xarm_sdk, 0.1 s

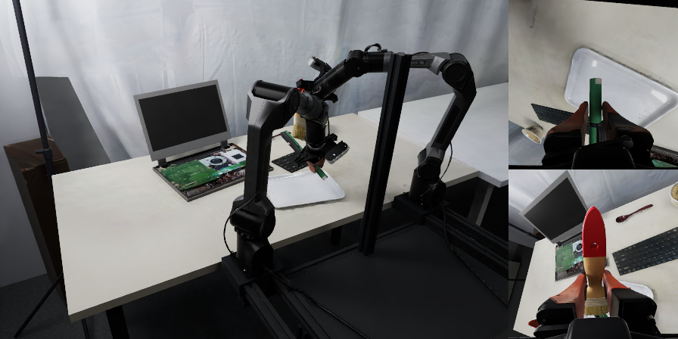R 329 -57 272, 65 33 -68, 0 -90 -44, 25. L 191 -30 111, 21 -27 -94, -13 94 -30, 18. Camera -639 630 665, 78 -41 -48, -47 -88 0
right.set_servo_cartesian([329.0, -57.5, 272.1, -147.3, -36.2, -20.5])
right.set_gripper_position(214)
left.set_servo_cartesian([191.3, -29.7, 111.3, -162.0, 9.5, -169.0])
left.set_gripper_position(157)

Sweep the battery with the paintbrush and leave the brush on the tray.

right.set_servo_cartesian([308.3, -62.6, 249.6, -146.3, -35.9, -21.6])
right.set_gripper_position(0)
left.set_servo_cartesian([191.3, -29.9, 111.4, -162.0, 9.6, -169.0])
left.set_gripper_position(0)
